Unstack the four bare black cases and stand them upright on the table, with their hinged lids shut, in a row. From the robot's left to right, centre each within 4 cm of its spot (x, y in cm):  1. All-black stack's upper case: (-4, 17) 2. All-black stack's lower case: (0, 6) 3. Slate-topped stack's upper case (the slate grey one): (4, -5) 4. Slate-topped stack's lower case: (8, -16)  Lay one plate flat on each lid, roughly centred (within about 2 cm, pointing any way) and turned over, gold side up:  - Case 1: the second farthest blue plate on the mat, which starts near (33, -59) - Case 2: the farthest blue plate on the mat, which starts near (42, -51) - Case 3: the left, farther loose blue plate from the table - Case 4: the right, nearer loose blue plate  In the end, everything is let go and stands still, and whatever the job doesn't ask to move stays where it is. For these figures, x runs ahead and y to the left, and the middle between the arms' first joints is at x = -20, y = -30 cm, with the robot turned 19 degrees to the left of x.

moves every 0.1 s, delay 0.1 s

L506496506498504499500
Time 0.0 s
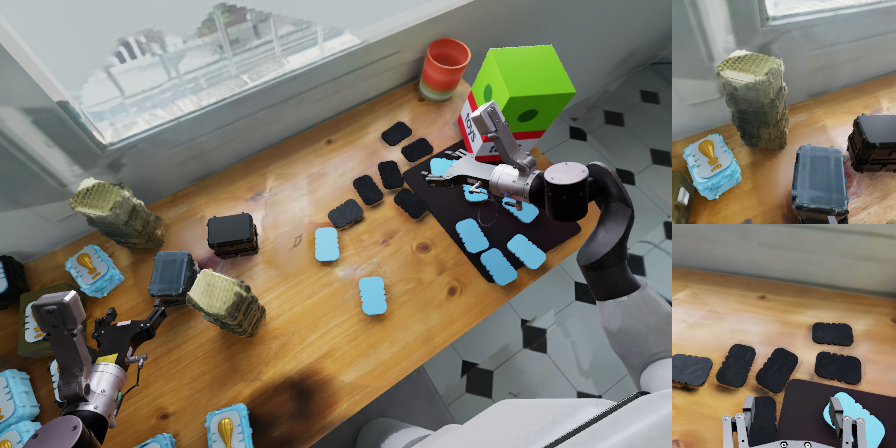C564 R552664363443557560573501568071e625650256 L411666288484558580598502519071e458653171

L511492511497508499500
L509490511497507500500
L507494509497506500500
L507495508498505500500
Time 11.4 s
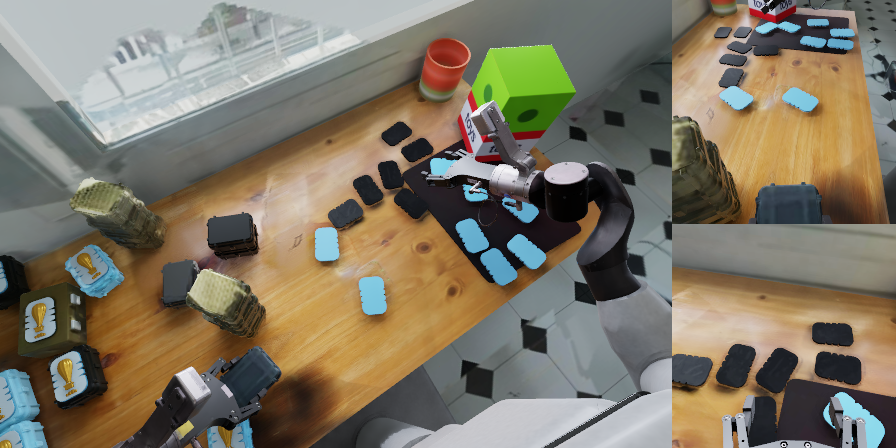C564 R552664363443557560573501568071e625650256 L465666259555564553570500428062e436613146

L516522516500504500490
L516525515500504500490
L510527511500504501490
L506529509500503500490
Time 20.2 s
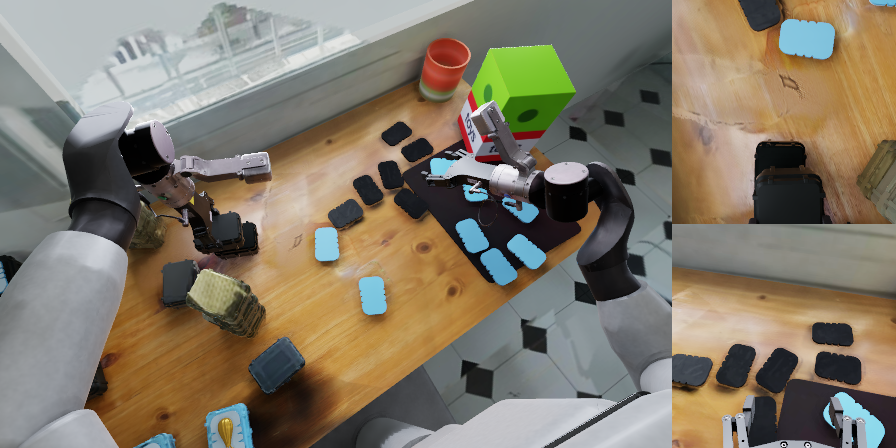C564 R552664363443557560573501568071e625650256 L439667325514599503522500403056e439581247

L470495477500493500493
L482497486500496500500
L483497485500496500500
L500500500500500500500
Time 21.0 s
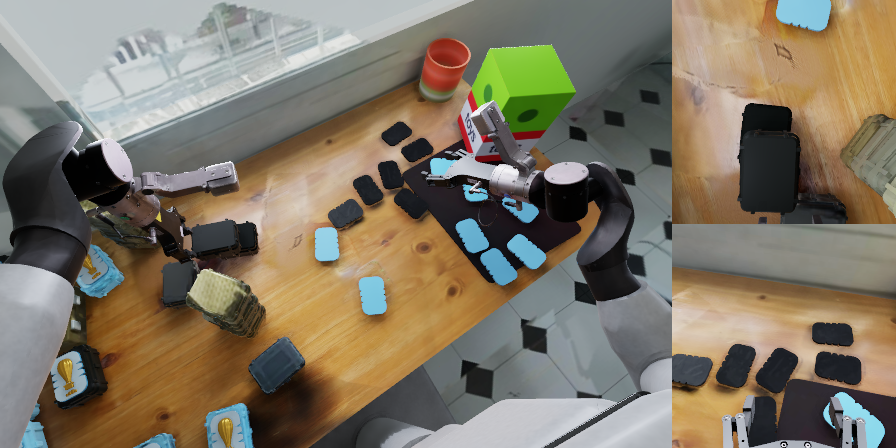C564 R552664363443557560573501568071e625650256 L430665317514599504530499405044e432578239

hold
L502501504500500500528
L507501508500502500528
L512502512500504500518
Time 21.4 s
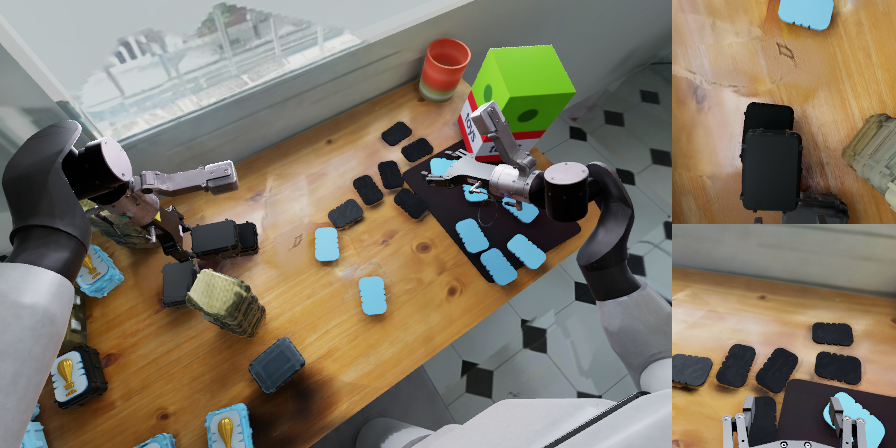C564 R552664363443557560573501568071e625650256 L430665318514599504529500404060e433578240

L514502514500504500500
L513506514500503500500
L512510512500503500500
L509513507
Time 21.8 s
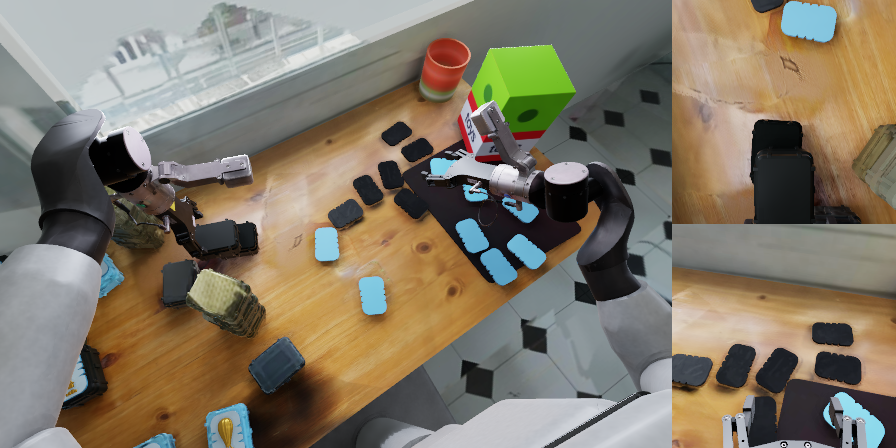C564 R552664363443557560573501568071e625650256 L435667324514599503524500403070e437581245

L506515504
L503515502
L503514501
L502511501
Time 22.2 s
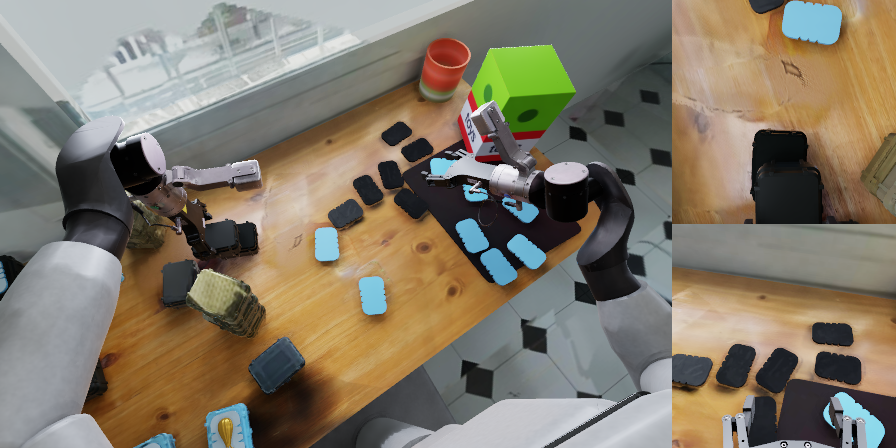C564 R552664363443557560573501568071e625650256 L437672325514599503524500403070e439584247

L502508501
L501505500
L500503500
L500502500500500500469
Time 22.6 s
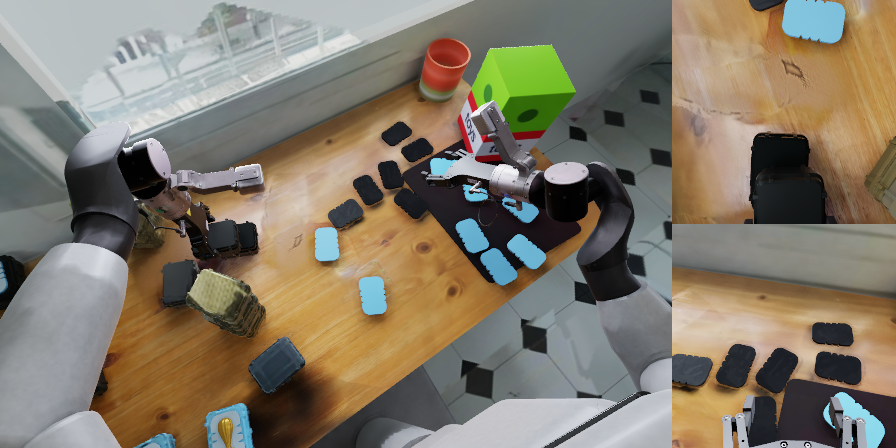C564 R552664363443557560573501568071e625650256 L437675325514599503524500403070e439585248

L500502500500500500469
L500501500500500500478e503497502
L500501500500500500478e503497502
L500501500500501501478
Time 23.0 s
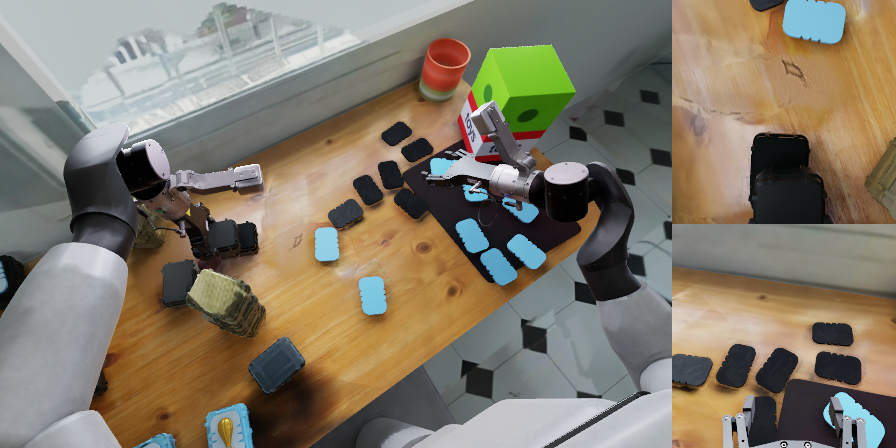C564 R552664363443557560573501568071e625650256 L437675325514599503524500403062e439585248

hold
hold
L501496500
L501491500
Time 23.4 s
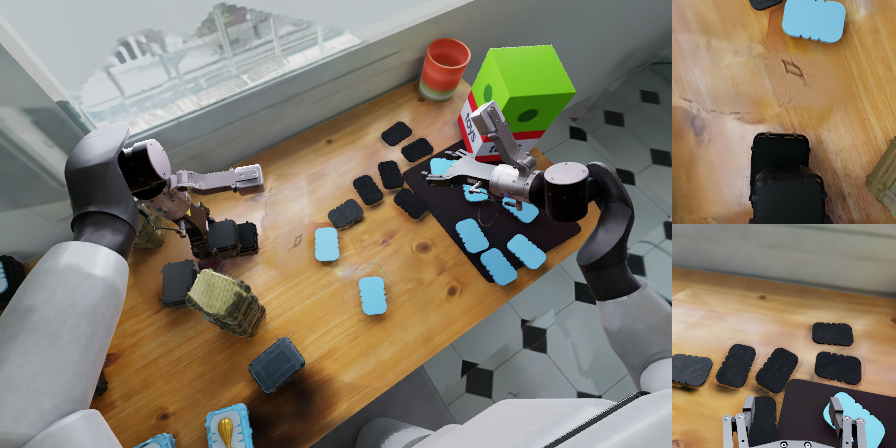C564 R552664363443557560573501568071e625650256 L437675325514599503523500403062e439583248

L500483500
L499478500
L499484501
L501493501
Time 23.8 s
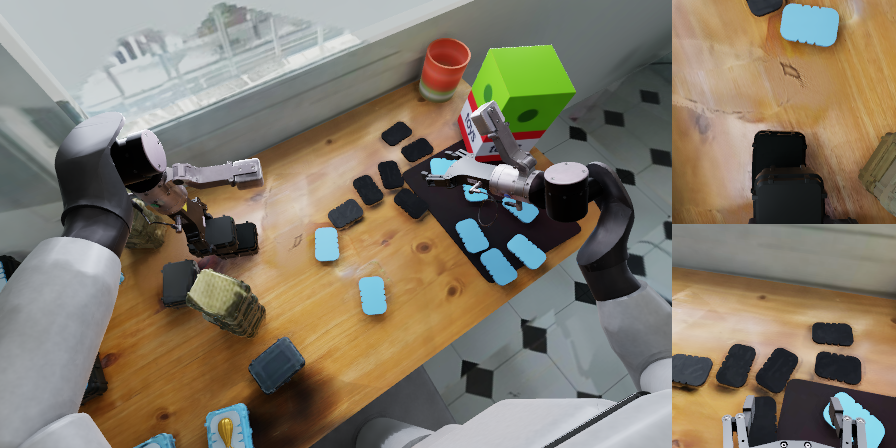C564 R552664363443557560573501568071e625650256 L437669325513599503523500403062e439581247

hold
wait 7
L492498493500498500490
L485496486500495500490
L477496480500493500490
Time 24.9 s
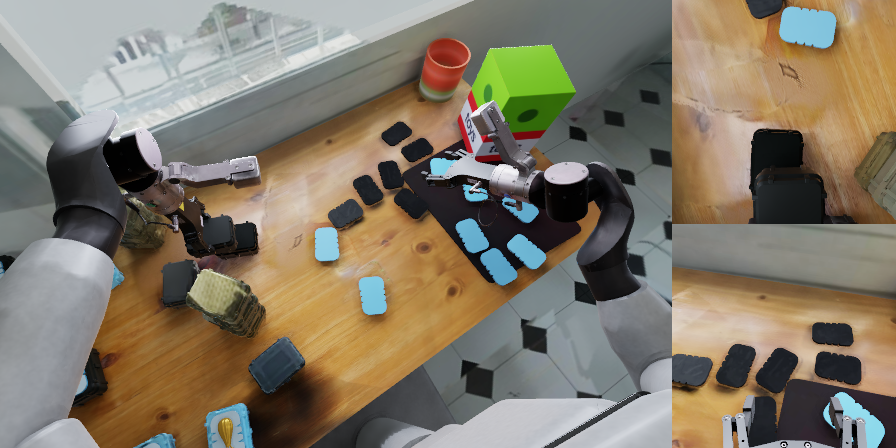C564 R552664363443557560573501568071e625650256 L436668323514599503525500403062e437579245

L475496476500494500490
L473497474500493501490
L483498484500496501490
L484498483500497500490
